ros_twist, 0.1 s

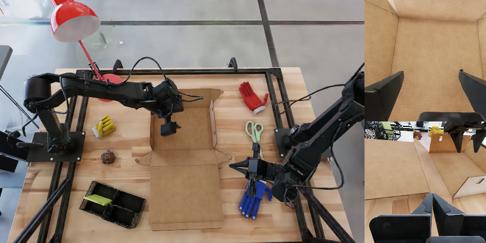R -107 -184 97, 25 84 -48, 97 -22 12, 0. L 100 12 71, 3 -55 -83, -100 -5 0, 75. Camera -253 8 834, 40 -2 -92, -2 -100 1

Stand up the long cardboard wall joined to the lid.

right_twist: {linear: {x: -0.019, y: -0.008, z: -0.018}, angular: {x: 0.08, y: 0.15, z: -0.05}}
right_gripper: {position: 0.000}
left_twist: {linear: {x: 0.000, y: 0.000, z: 0.000}, angular: {x: 0.00, y: 0.00, z: 0.00}}
left_gripper: {position: 0.076}
